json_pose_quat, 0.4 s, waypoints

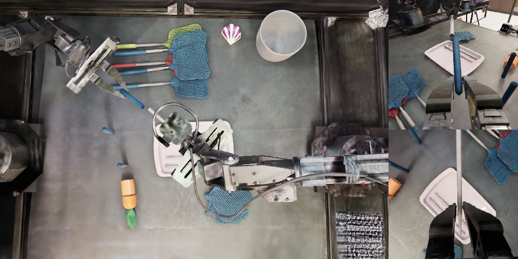R 37 -20 164, 28 32 -90, 76 -65 1, 7. L 161 137 124, -63 -74 -26, -76 65 0, 11. Camera 0 -9 854, 10 -4 -99, 1 -100 4
{"right": {"position": [0.037, -0.020, 0.164], "rotation": [0.090, -0.885, -0.411, -0.199], "gripper": 0.007}, "left": {"position": [0.161, 0.137, 0.124], "rotation": [0.553, 0.333, -0.720, 0.255], "gripper": 0.011}}

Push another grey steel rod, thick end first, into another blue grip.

{"right": {"position": [0.035, -0.019, 0.165], "rotation": [0.092, -0.884, -0.413, -0.199], "gripper": 0.000}, "left": {"position": [0.169, 0.140, 0.118], "rotation": [0.548, 0.342, -0.719, 0.256], "gripper": 0.000}}
